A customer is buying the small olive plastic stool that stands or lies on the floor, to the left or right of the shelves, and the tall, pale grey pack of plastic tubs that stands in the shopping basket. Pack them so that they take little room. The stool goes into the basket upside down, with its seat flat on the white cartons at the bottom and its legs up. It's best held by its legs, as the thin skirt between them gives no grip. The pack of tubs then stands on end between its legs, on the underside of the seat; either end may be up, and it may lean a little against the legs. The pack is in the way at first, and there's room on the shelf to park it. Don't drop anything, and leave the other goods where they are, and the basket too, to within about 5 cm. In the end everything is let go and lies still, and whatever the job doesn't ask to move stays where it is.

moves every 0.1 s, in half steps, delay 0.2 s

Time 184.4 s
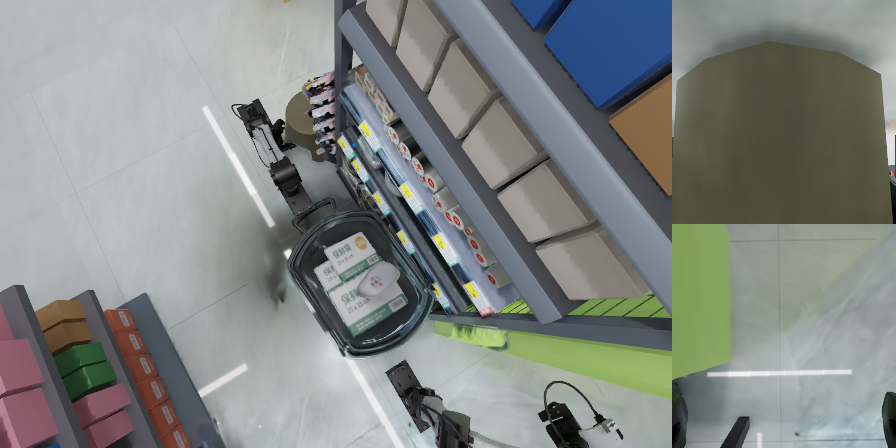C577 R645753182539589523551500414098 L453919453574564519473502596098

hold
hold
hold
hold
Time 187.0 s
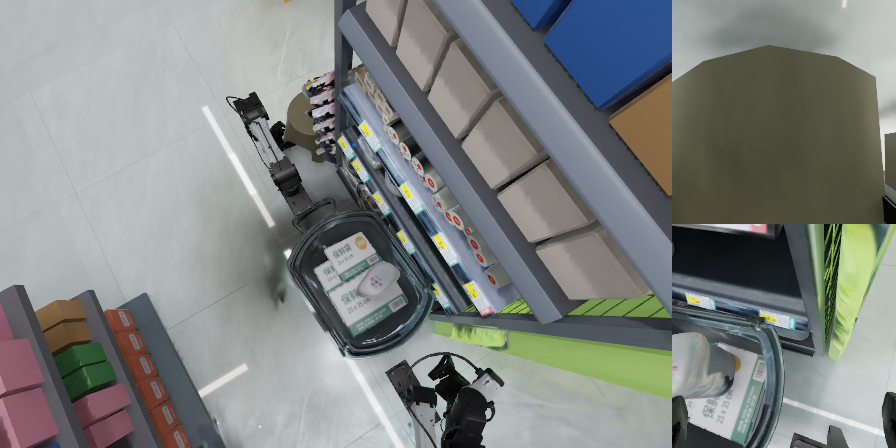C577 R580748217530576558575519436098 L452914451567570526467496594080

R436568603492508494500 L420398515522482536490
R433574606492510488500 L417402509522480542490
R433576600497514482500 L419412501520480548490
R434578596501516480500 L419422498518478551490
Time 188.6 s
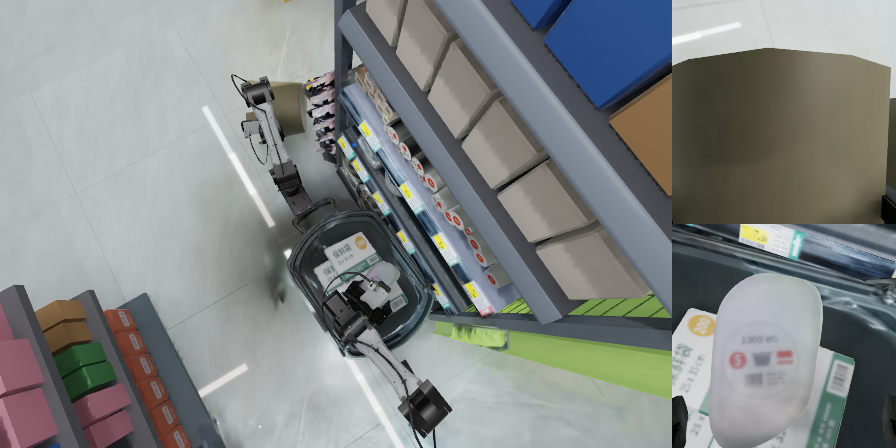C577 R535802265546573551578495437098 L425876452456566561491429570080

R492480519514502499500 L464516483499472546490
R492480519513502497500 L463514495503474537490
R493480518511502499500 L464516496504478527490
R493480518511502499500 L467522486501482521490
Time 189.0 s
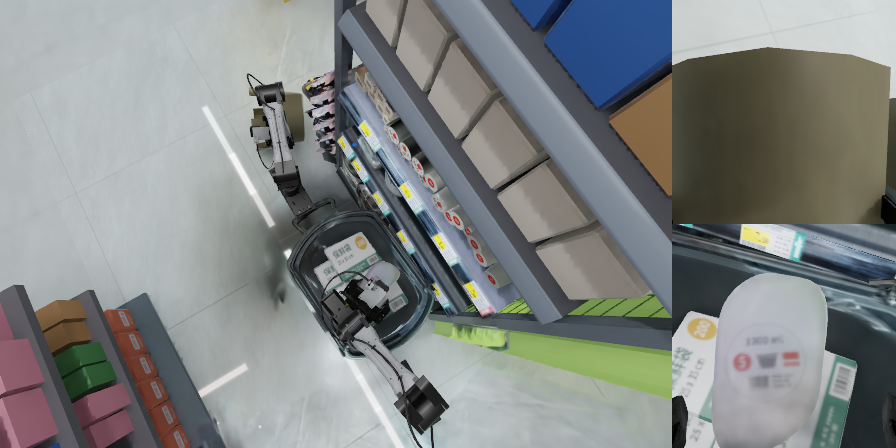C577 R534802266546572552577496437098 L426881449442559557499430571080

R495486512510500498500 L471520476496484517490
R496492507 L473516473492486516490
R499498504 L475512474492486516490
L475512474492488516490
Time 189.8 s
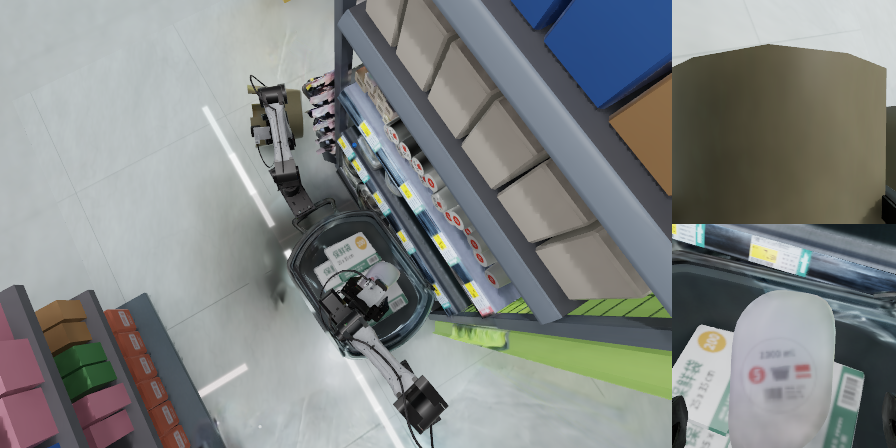C577 R533800268548569555577498436098 L424883451438554557499427568080

L485506474491492511490
L489504475490494510490
L491504480491496508490
L496504483491498505490
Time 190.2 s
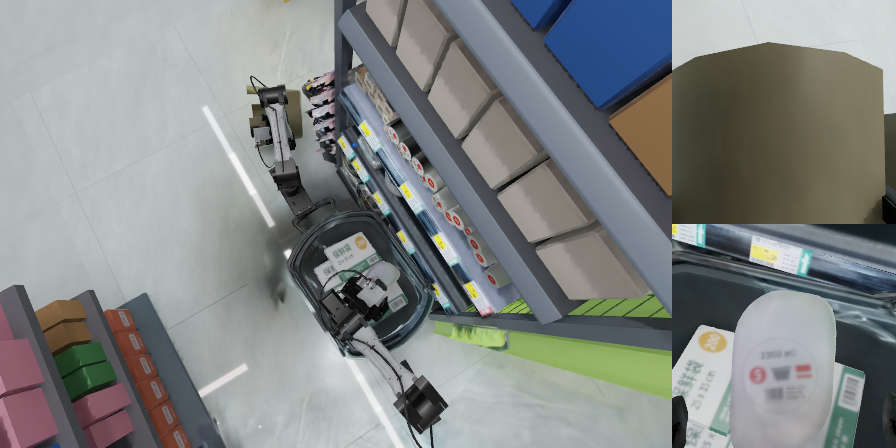C577 R533800268547568555577498436098 L423883450435552555499427568080

L497506487492500504490
L499506492493502502490
L501506496
L503506497
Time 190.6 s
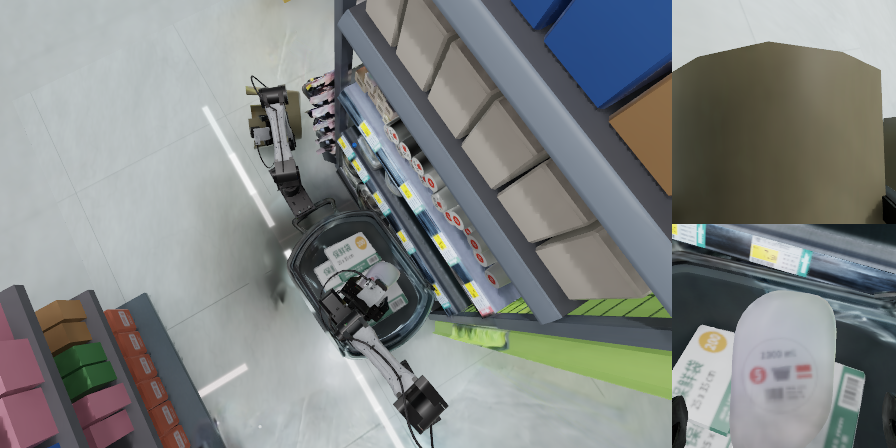C577 R533800268547568555577498436098 L422883450432551553499427569080

L503504497
L501504498
L501504498
L501504498
L501504498
L501504498
L501504498
L503504497
L503504497498502499518
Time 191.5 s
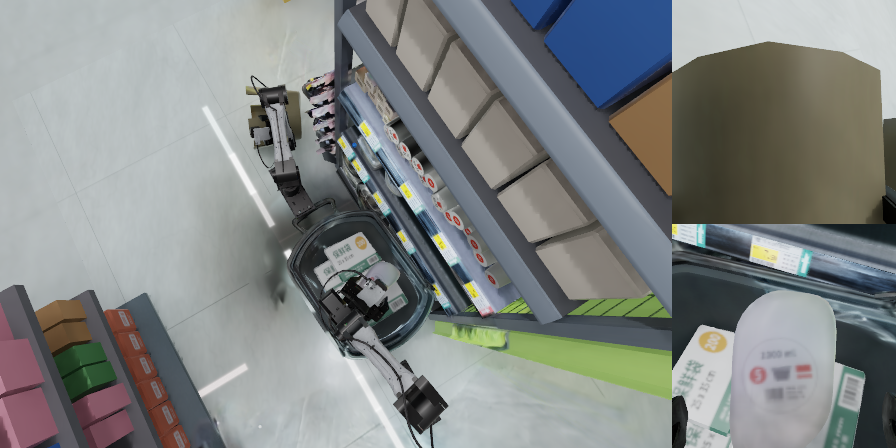C577 R533800268547568555577498436098 L422883450432551553500428569080

L503504497498502499518
L502500494500502497516
L498484512516498490500
L495476512520500483500
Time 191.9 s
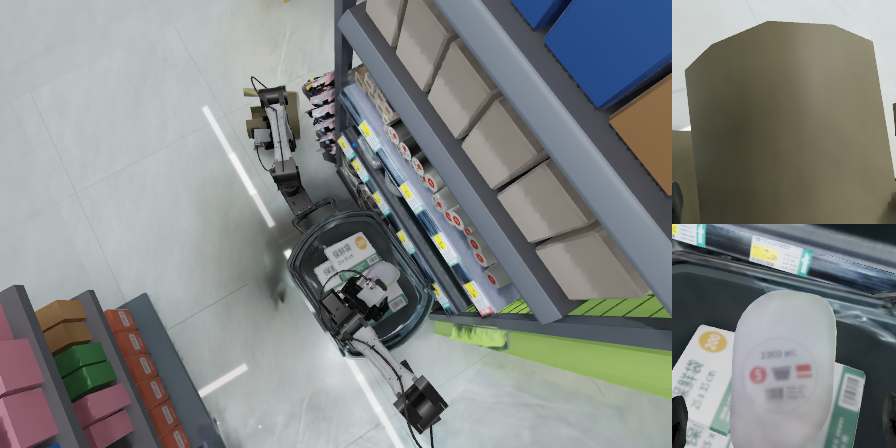C577 R533800268547569555577498436098 L422885446433554550505436576097

L495470512522502479500
L496458515525504476500
L497444526530508473500
L496434536534510471500
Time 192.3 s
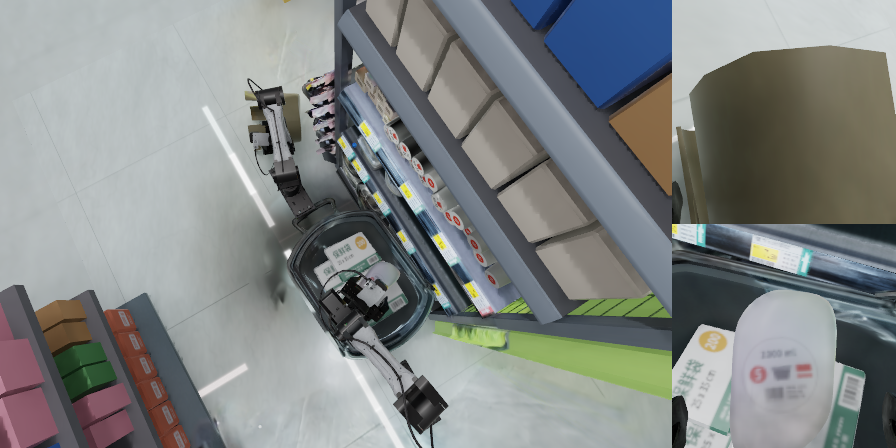C577 R533800268547569555577498436098 L422887439437560549505440580097

L496432536534514468500
L500434531532516467500
L500432528531518466500
L494430526531520463500
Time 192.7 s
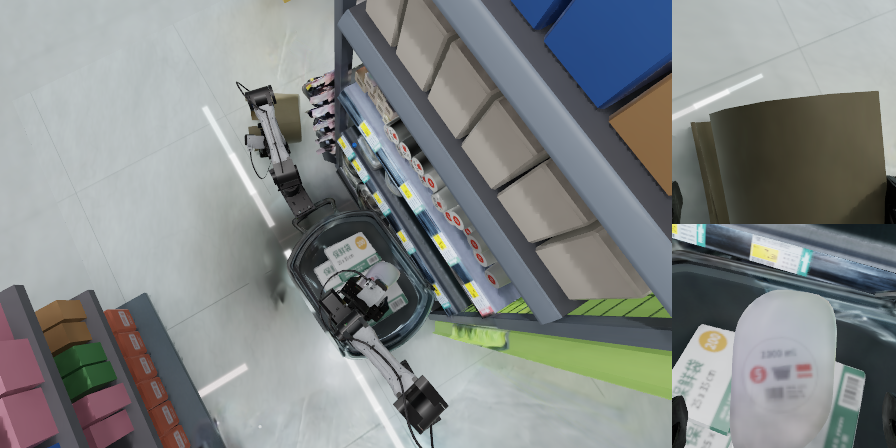C577 R533800268547569555577498436098 L420883436445565553503439579097

L487426528529524462500
L465434536528526463500
L449438546525528466500
L439440561526526472500
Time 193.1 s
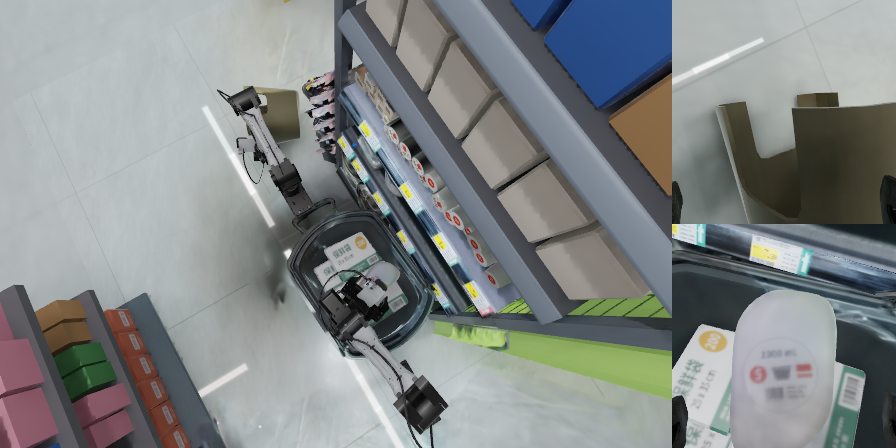C577 R533800268547569555577498436098 L417878429463575556499440580097

L429436579529526480500
L430432598531524484500
L433434603528522485500
L441432615527522483500
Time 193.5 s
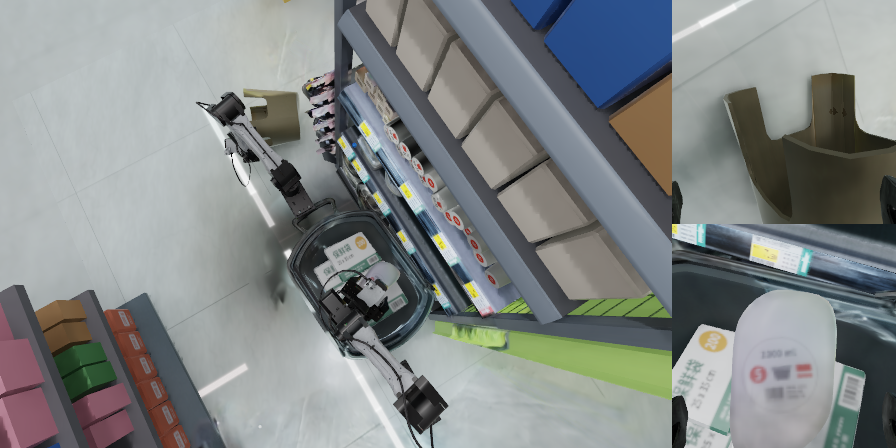C577 R533800268547569555577498436098 L409879430484581556499443582097

L444428625527520483500
L450424635527520480500
L456422640525518479500
L467422647523518478500
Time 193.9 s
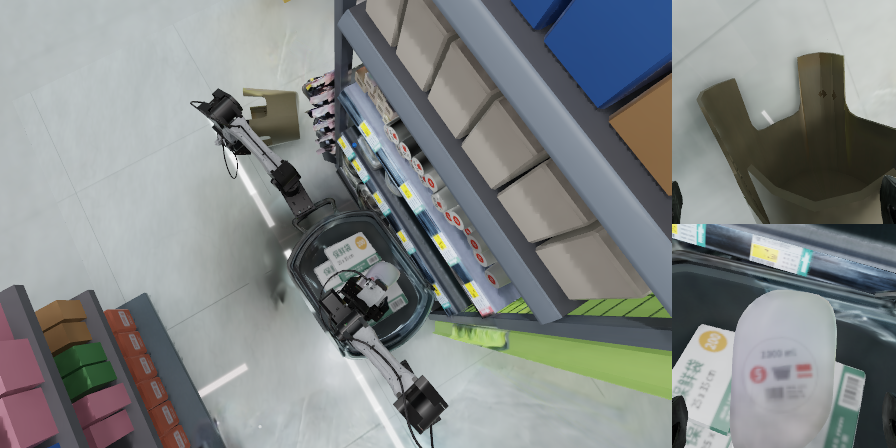C577 R533800268547569555577498436098 L406878438500583556504444583097

L481428645520518475500
L502440642517518473464
L513444635516518472464
L513446622514514473483
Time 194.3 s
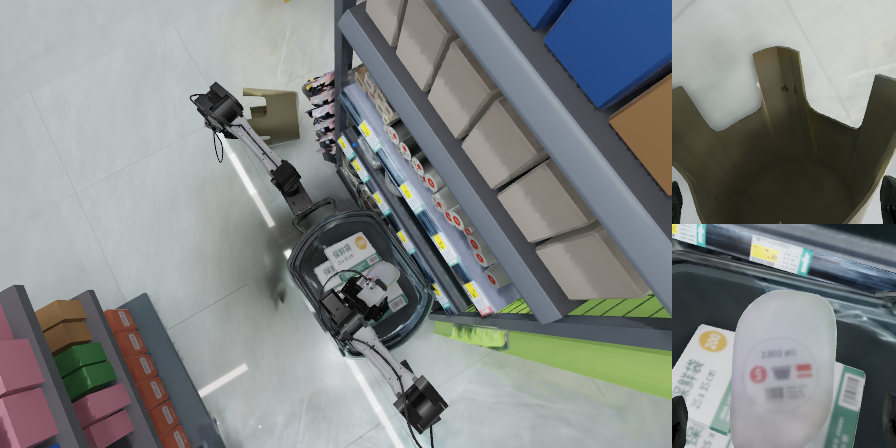C577 R533800268547569555577498436098 L400872456519581555509443581079

L509442614515510476500
L508444600515506482500
L510448589514502483500
L511454574513498485500
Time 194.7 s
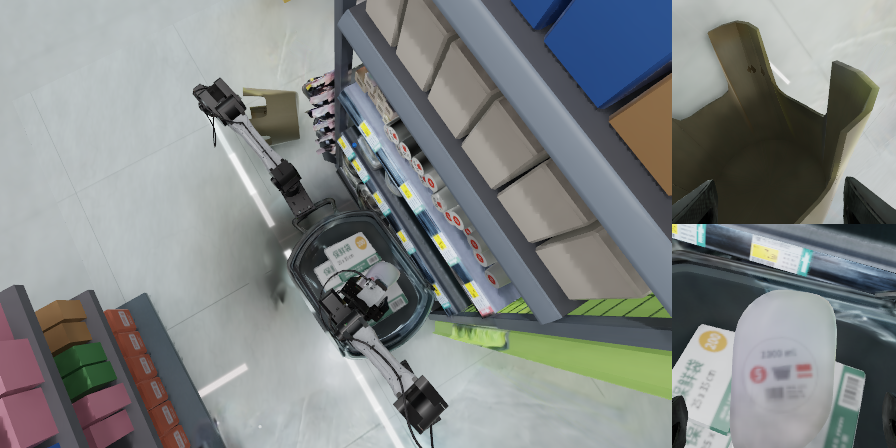C577 R533800268547569555577498436098 L401869469533579552512442580062

L510458563511496486500
L509460552510494488500
L506462546510492488500
L506464544510492488500
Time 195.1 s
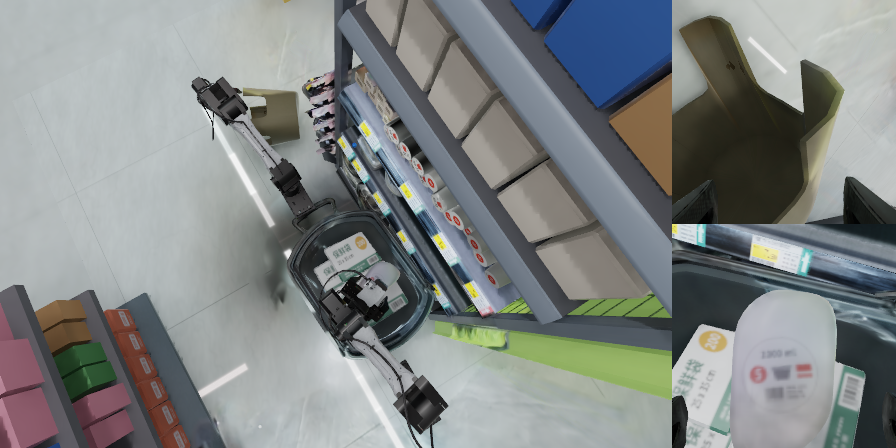C577 R533800268547569555577498436098 L402868473536577552514440579062

L507464542509492489500
L507464542507490488500
L505464541509490489500
L505468535506490489500
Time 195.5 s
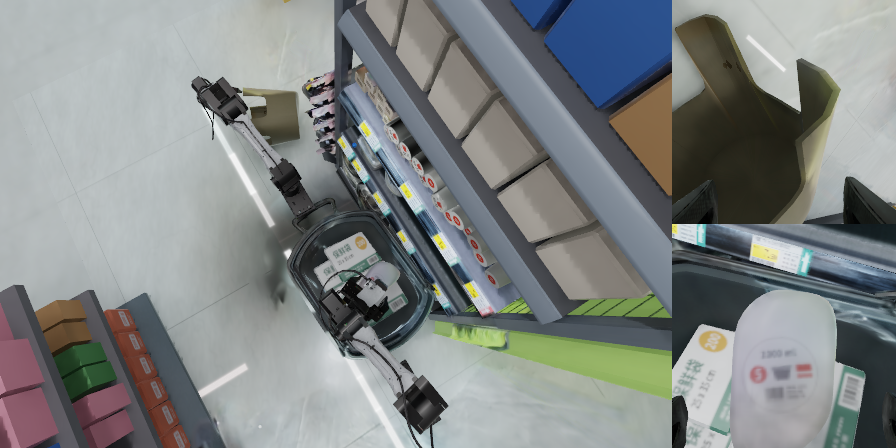C577 R533800268547569555577498436098 L402867474537577553514439578062

L504478524503490490500
L496482517501490493500
L494488508499492494500
L495492503500494497500
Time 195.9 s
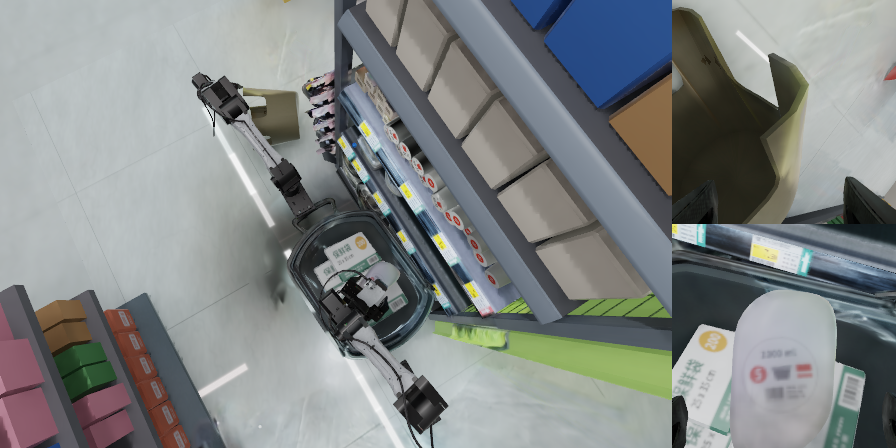C577 R533800268547569555577498436098 L404864477539574555510437577062

L496496502
L497498500
hold
hold
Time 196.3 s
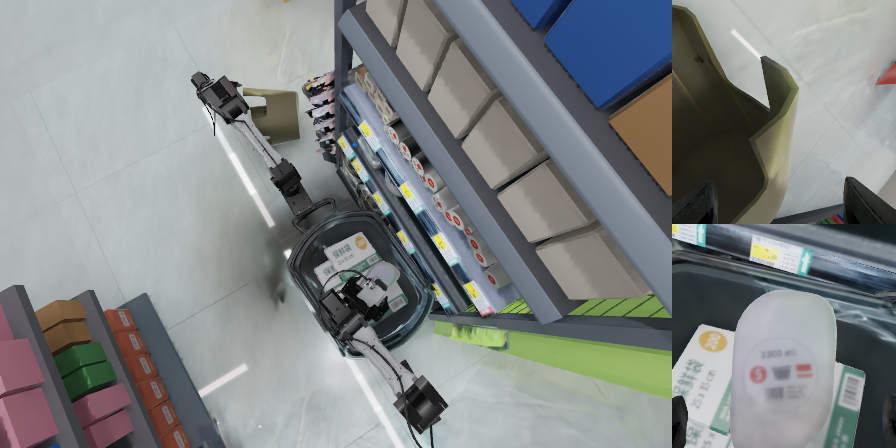C577 R533800268547569555577498436098 L403864478539573556507437577062

hold
L503508505
L510518513
R502510501493502505500 L521540528
R505522504488502508500 L532560540497498497500
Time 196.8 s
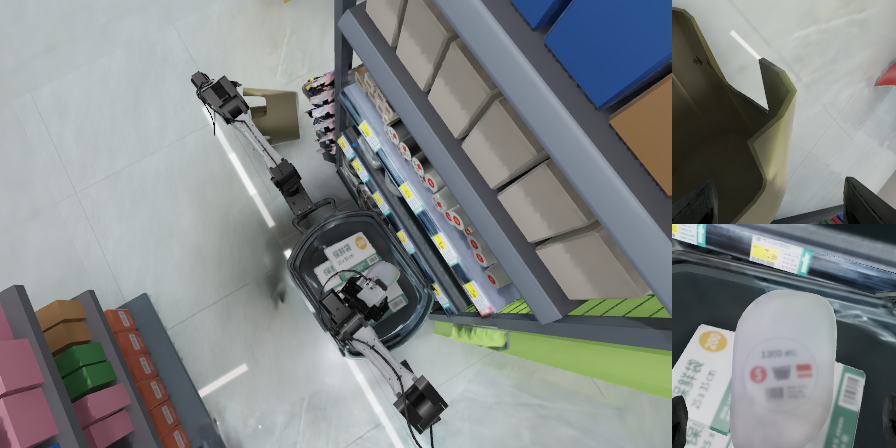C577 R533800268547569555577498436098 L403864479538573557507436576062

R506550508479502516500 L541580542494498495500
R513574513471502523500 L543588536492496494500
R515592510468500520500 L534582534493494496500
R515600504468498517500 L529574534494494498500
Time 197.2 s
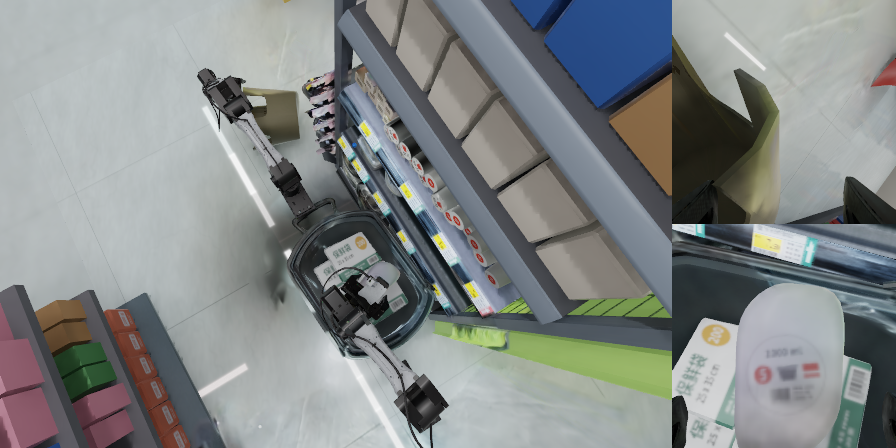C577 R533803270543574552576501435098 L407870486539571558508434575062

R514596496473496511500 L523564529493494499500
R519592487475496505500 L519556524493496499500
R517574483479496501500 L513546513494496501500
R515560482483498499500 L510538503494496501500
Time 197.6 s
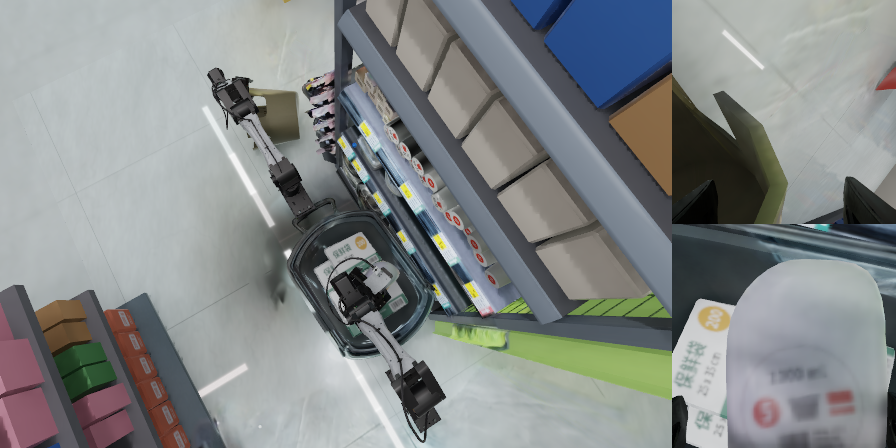C577 R535815275535583544576503435098 L412879494539571559506434575062

R514544480488498498460 L507532495493498499460
R514536480488500498460 L505528497494498501460
R514532480488500498460 L507524495494500501460
R515532479488500498460 L508520494494500501474
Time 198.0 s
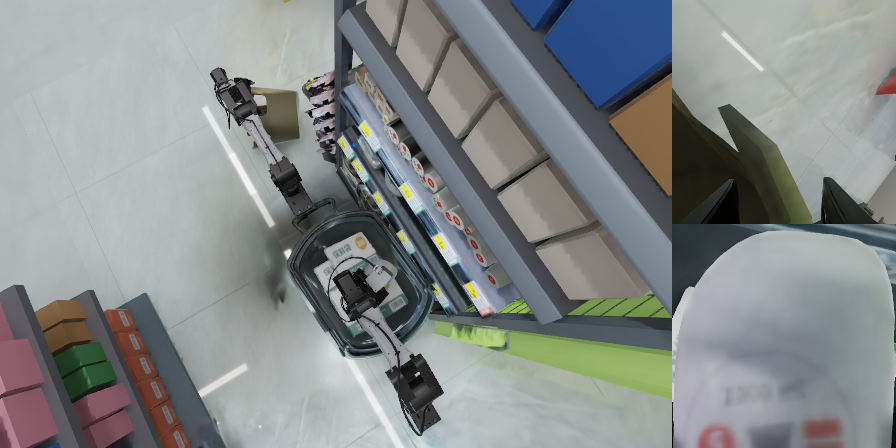C577 R535818275534584543576502435073 L413882495538571559505435576026

R515532479488500498460 L508520494496500499475
R515532479488500498460 L508520494496500499475
R513522477488500498490 L508506494
R513514477488502498490 L506490492
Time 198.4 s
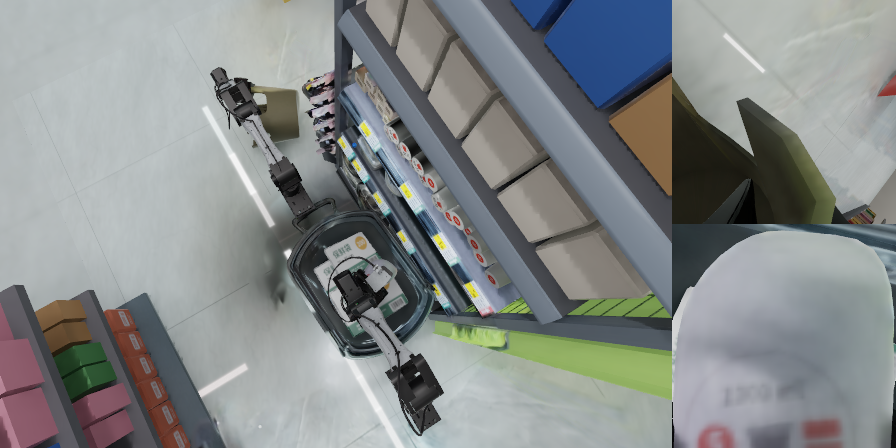C577 R535818275534584543577502436073 L413882495538572559506435576026

R513496477488500498490 L506460492
R511480480491500498490 L506432492500502500490
R508454475493498499490 L504388498510510503490
R499428479499494502490 L498340509526516506490
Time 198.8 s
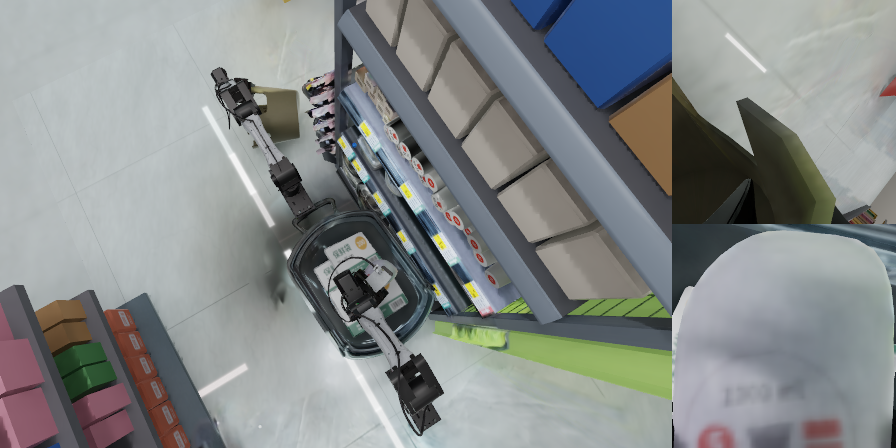C577 R536818274535584541577499436073 L414882493538574556506438578026

R489388470506480502490 L493298521539526512490
R477352465515470504490 L494270526548532517490
R470338452520456504490 L500264516550536521490
R466346441520448504490 L509276495545538521490
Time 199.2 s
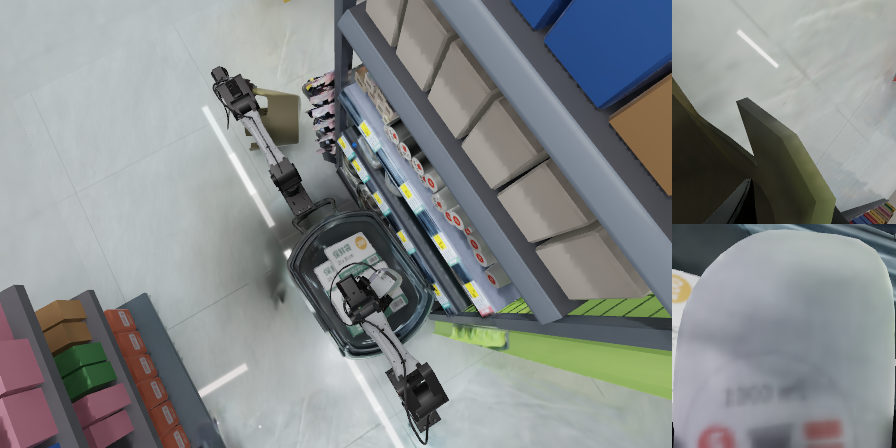C577 R538811266535587535579492439073 L416872489539574554515436576026

R469364430516442500490 L517292473536538525490
R474380421511440496490 L523304457531538528490
R474390421509436495490 L527310445527538533490
R470390423510434498490 L528310440526538537490
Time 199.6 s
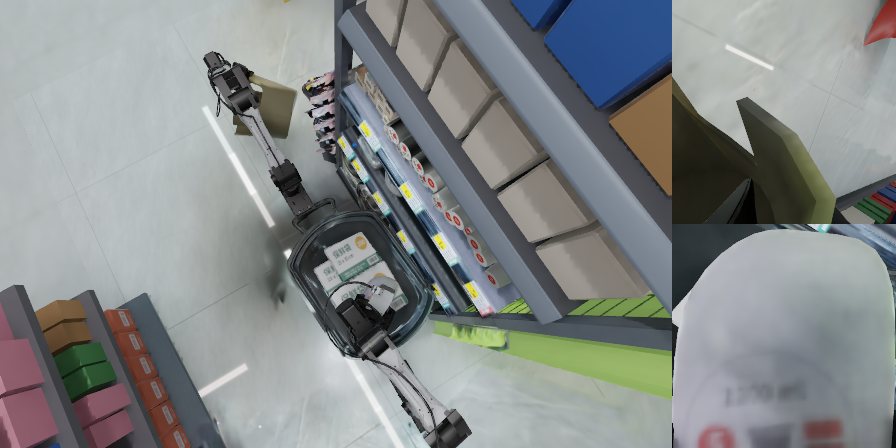C577 R533789256521584549593499462073 L419846487540571557537430561026

R464396421508430499490 L531314435527538543490
R459402417507428501490 L535320430526538544490
R460416404504424501490 L539328421526538547490
R462426396502420501490 L543338416524538546490
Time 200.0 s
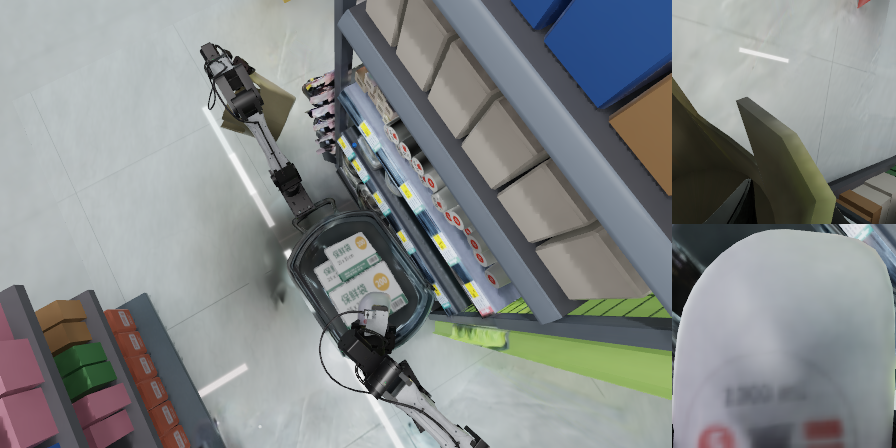C577 R529775242505584554600496497073 L424824476539575554558435549026

R466436391500420503490 L549348416524536546490
R467442392499422504490 L550358417524534546490
R472450402498428506490 L550366417526532544490
R477456411498436506490 L550370414524530543490
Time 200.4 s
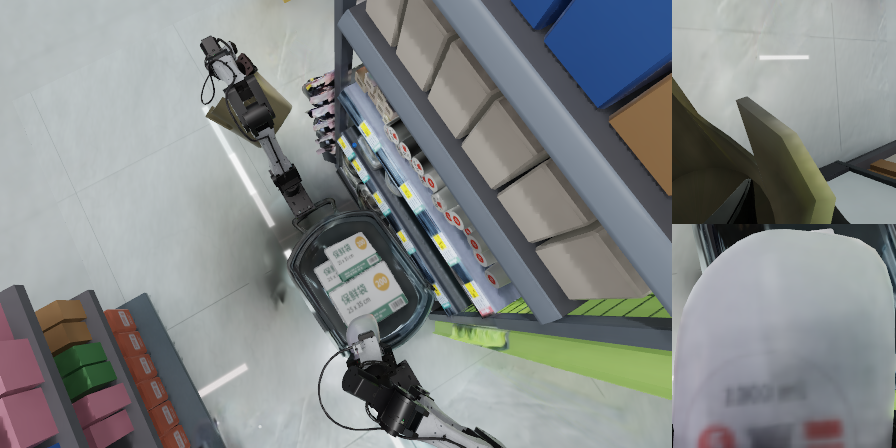C577 R523766224484585550592495538073 L432802462534578552577445533026

R483464426499448507490 L553374411525528542490
R487466437499456507490 L557376409528528541490
R493470455499468507490 L563376405531526541490
R497472466499476507490 L566378401531526541490
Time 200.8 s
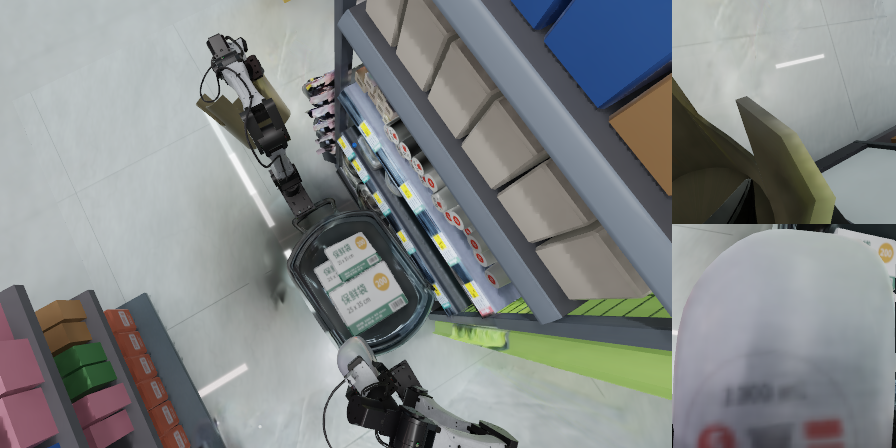C577 R519762209468587538573497568073 L443781447527579555590459516026

R499476479501484508490 L564386400532524540490
R500478487501490508490 L559396403535522539490
R502480491501494508490 L549414416532520537490
R501480493502496507490 L542428424529518534490
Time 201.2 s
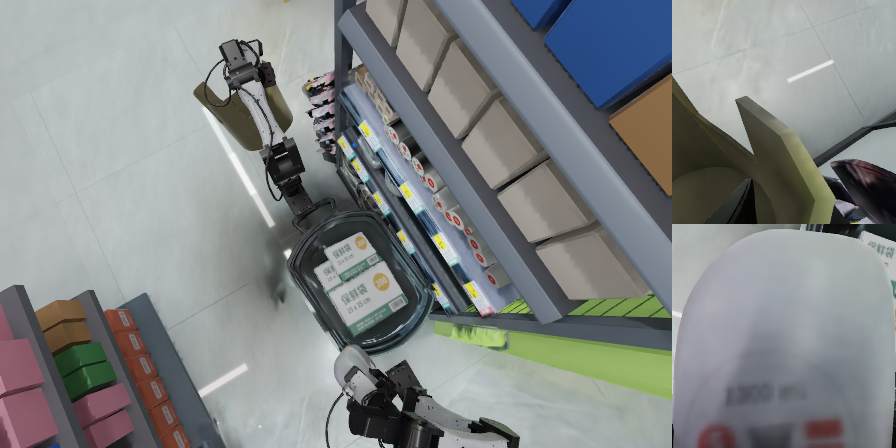C577 R519761206465587534567498575072 L453765433523576561595470502025

R499480494502498507490 L530444439525514529490
R501480496502498507490 L522448451524512528490
R503484497502500507490 L513456462522510523490
R504490498 L507462470519508521490
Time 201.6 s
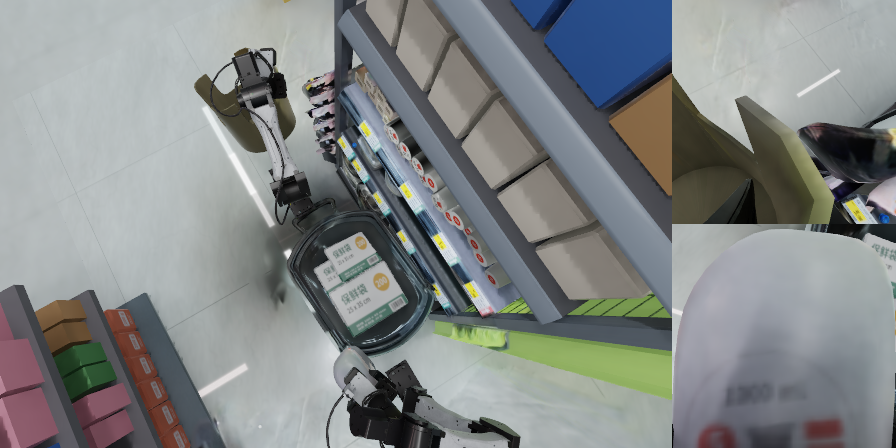C577 R518760205463587534565499576072 L462755420520570568598481491025

R501494498 L500466482517506520490
L496470489516506518490
L496470492516506518490
L494470492514504517490
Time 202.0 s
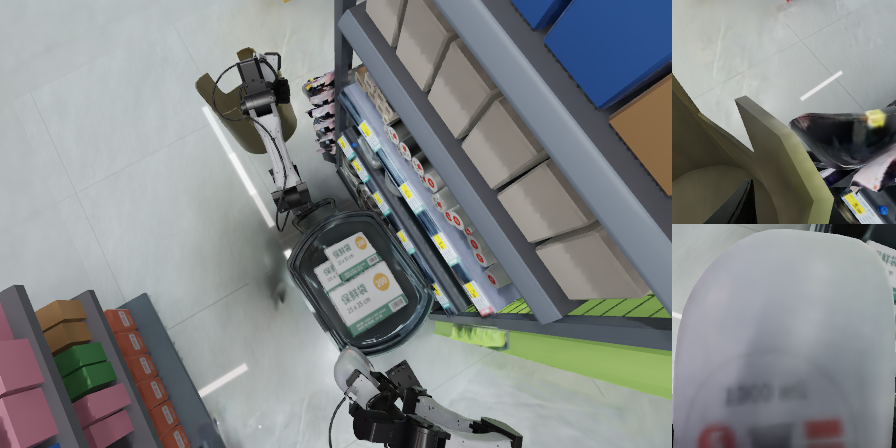C577 R519758205461586534564500576072 L464754417520570569598483489025

L494470492516504516490
L494470492516504516490
L495470493516504516490
L497478497511502512490
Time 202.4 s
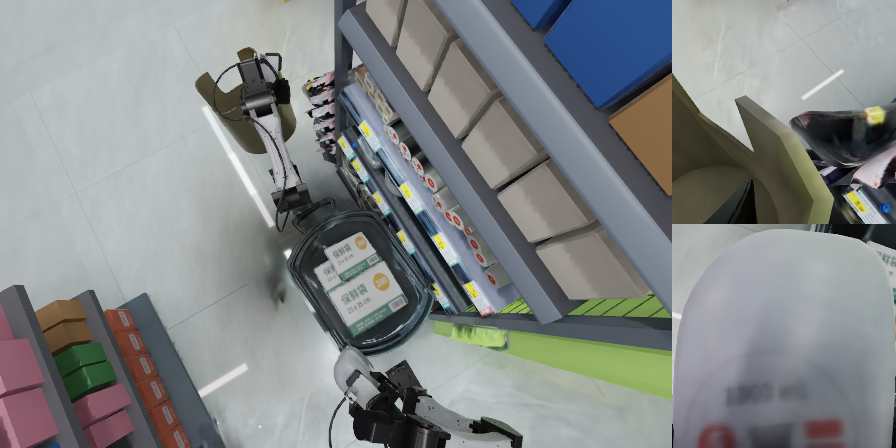C577 R519758205461585534565500576072 L464753417520569569598485487025

L496488502506500505490
L496496505
L499500504
L499500504
